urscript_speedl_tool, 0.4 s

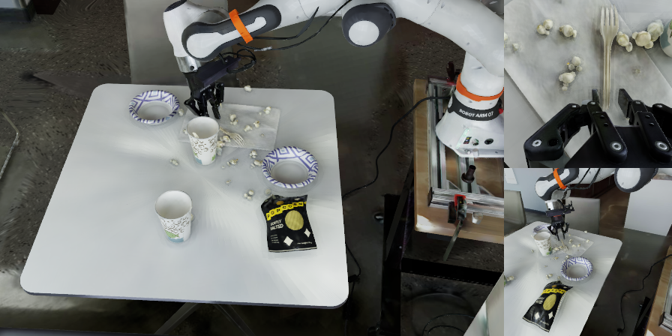R -120 1080 1201, 24 94 -23, -70 1 -71, 32. Camera 1105, 0 73 68, 100 0 0

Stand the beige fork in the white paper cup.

speedl(in_tool([0.001, 0.000, 0.004, 0.01, 0.01, 0.00]), a=5)
rq_move(162)
